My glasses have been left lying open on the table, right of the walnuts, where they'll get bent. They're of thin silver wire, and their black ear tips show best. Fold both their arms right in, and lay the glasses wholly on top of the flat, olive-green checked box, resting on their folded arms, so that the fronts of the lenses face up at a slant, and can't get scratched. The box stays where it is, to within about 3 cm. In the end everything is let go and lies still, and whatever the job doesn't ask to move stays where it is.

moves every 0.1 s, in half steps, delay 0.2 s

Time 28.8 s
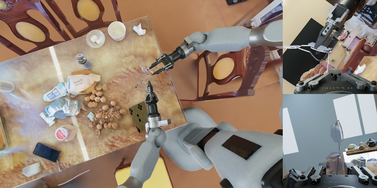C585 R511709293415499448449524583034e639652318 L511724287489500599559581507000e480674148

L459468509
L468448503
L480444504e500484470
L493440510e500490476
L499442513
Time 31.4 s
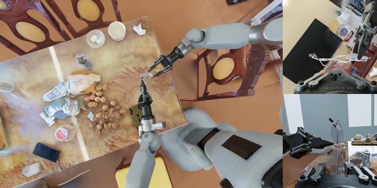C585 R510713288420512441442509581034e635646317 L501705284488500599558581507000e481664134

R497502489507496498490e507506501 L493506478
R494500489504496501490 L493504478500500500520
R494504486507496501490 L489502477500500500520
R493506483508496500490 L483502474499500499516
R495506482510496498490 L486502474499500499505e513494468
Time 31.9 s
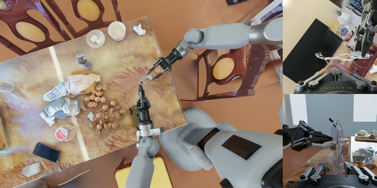C585 R510715285423517439438504579034e634645317 L499705278488499599558581508009e482661128

R495508482511496499490 L485500475e514494470
R495508482508494500490e496500499 L485500475
R495508482508494500490e497504500 L485498475
R494502486507496501490 L489500479
R495502485506496500490 L488500481500500500531
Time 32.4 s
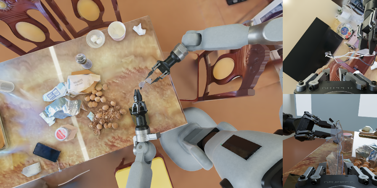C585 R509717281426523437435498576034e632643316 L494704271488500599558581507019e485659121

R493504483508496500490 L486500479500500500531
R493508483510496498490 L483502477500500500522
R495510482510494498490 L482502475497500500506
R495510482508494500490e496502499 L479502476
R495508482508496500490e500504500 L479496478
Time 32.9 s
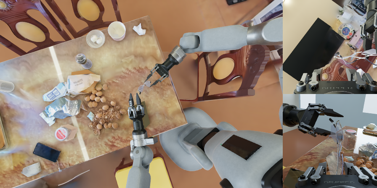C585 R508719277428529436432493573034e630642316 L491703266488499599558581508049e488655116

R492506482508496500490 L479494478
R495504485507496501490 L482496481
R492504485507496501490 L481496483501500501540
R496508483508496500490 L481494483501500501540
R495508482510496498490 L476496479500500500540
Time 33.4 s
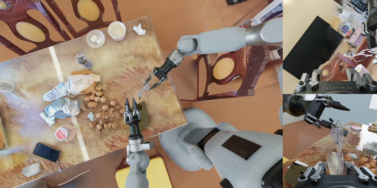C585 R506722272431534436429487569034e627641315 L486702261488500599558581507061e491652111

R495508482510496498490 L479494478500500500522
R495508482510494498490e491500498 L476494479500498500510
R496510480508494500490e493502499 L476496479
R492506482507496501490 L476496479
R495508482507496498490 L479496484
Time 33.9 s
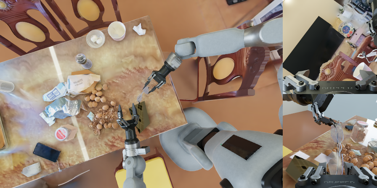C585 R506725269434541436426483565034e625639315 L482701256488500599558581507101e493649107

R495508485507496498490 L479494484
R495508485508496500490 L479494481
R496510483510494498490 L473494479
R496510483510494498490 L475494480
R495510485510496501490 L475492480
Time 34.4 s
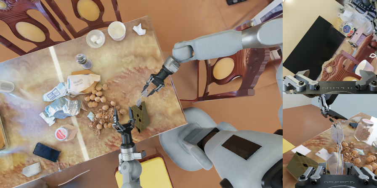C585 R505728264438546437423479560034e621638313 L476700251488500599559581507101e496647104

R496512483510496501490 L475494480
R496512480510494498490 L475494480
R495508485507496498490e493504499 L479496484
R494510486508496500490e494506500 L487496491
R492512479511494499490 L496498496
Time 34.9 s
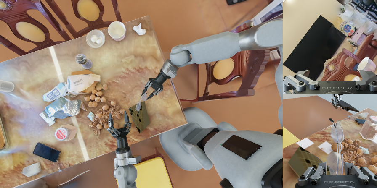C585 R504731260441552439420475555034e617636312 L471698246488500599558581508101e498645101

R492514474511492499490
R492512474511492499490
R493516478514494499490
R496510483511496499490e496508499
R496512483510494498490e497514500
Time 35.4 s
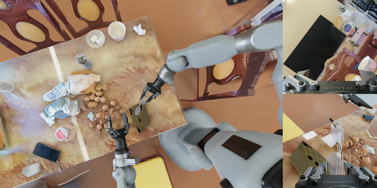C585 R502736255444559441418469548034e613636310 L470698246487500599558581508101e499645101

R493514481508494500490
R490516475511494499490
R492518476513494498490
R495518476513492498490e484512494
R496512486508494500490e496520502
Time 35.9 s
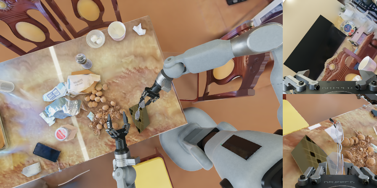C585 R501740251448565445415467541034e610636309 L470698246487500599558581508101e499645101

R495510482507496501490
R493518483511494499490
R495520476513492498490
R494520486514494499490e487518496
R494518489514494499490e494524500
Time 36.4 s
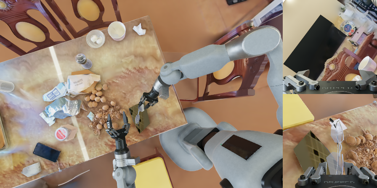C585 R500745246452572449412464531034e605638307 L470698246487500599558581508101e499645101

R496510483506496500490
R496508486507494498490
R497512492511494499490
R495514493511494499490e488514495
R497514494511494499490e494520497
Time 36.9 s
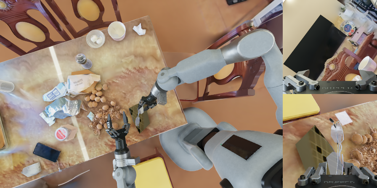C585 R500749244455577454411462524034e602640305 L470698246487500599558581508101e499645101

R495510490508496500490
R495508490507496498490
R498506493506496500490
R497506500507496501490e499516501
R499508501508496500490e500520503
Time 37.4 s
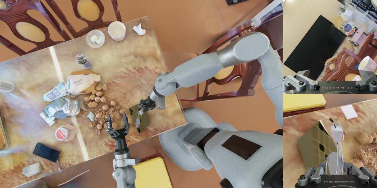C585 R499752243458581459409461516034e599642303 L470698246487500599558581508101e499645101

R497508494504498498490
R496508496506498500490
R497508497506496500490
R499510499507496498490
R499510501508496500490e496514499
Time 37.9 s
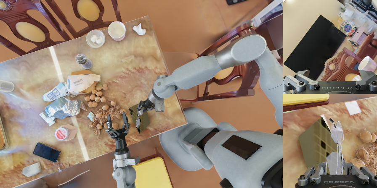C585 R499755243460584463409461510034e598645303 L470698246487500599558581508101e499645101

R500508500508496500490e500518500
R500508494506498500490
R497506494506496500490
R498504496
hold
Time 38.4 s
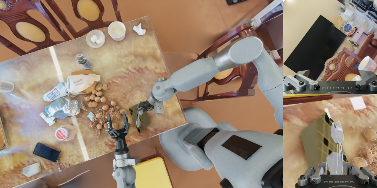C585 R499757243461586467408461505034e596646302 L470698246487500599558581508101e499645101

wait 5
R500504500
R499510501
R499512501
R500512500
R501510499e504522504
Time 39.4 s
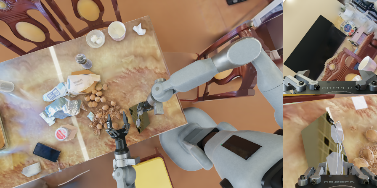C585 R499759243462587468408461504034e596647301 L470698246487500599558581508101e499645101

R501512499e504524504
R500508497
R497508500499502499490
R497508500
R497506497
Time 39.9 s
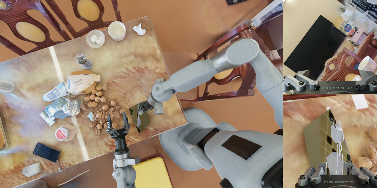C585 R499762244462587468408461504034e596650302 L470698246487500599558581508101e499645101

R498508496
R500510497
R500512497501502499490
R500508497
R500504494
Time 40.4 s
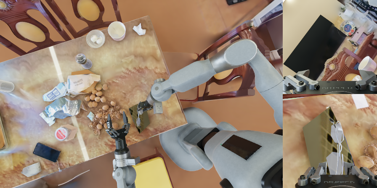C585 R499764244463587469408462505034e596651301 L470698246487500599558581508101e499645101

hold
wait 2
R500500497500500500514
R501500499500500500513
R500500500500500500511
hold
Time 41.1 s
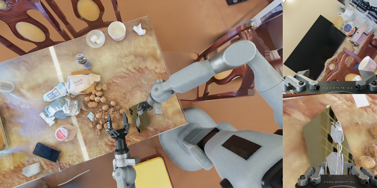C585 R499764244463587469407462505039e595652301 L470698246487500599558581508101e499645101

hold
hold
hold
R504490504
R509478508
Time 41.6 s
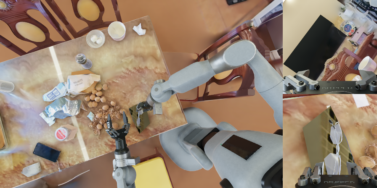C585 R499764244463587469407462505045e595651301 L470698246487500599558581508101e499645101

R509472511
R507468507499500501526
R506468505499500501526
R504468504500500500518
R504466504
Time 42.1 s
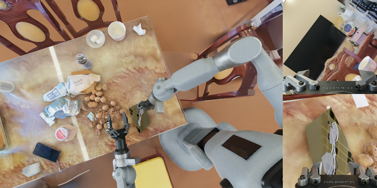C585 R502759246463587469408462505068e598648303 L470698246487500599558581508101e499645101

R504466504e518494510
R503472506e518498510
R501472499499500501531
R501470499500500500531
R500464500501500501521
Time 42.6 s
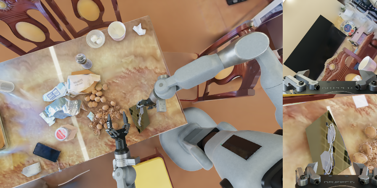C585 R503752247463587469407463505081e601645305 L470698246487500599558581508101e499645101

R499464501500500503505
R501466501
R501466501
R500476500e509504505
R499488499e506510505
